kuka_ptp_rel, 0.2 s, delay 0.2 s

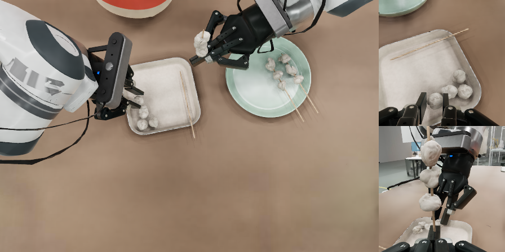R joints 34 32 -2 -129 90 102 -159, 274 -54 97, -47 86 -21, 88 48 -1, 2. L joints -52 19 -12 -140 -109 163 143, 212 68 38, -10 -55 -83, -99 17 1, 25. Camera 1 -1 858, 19 -5 -98, 0 -100 5

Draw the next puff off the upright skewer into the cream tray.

R: GRIP(0.1)
L: PTP_REL {A1 0.43, A2 -3.90, A3 -0.73, A4 -1.67, A5 5.51, A6 0.11, A7 -6.62}
L: GRIP(31.1)
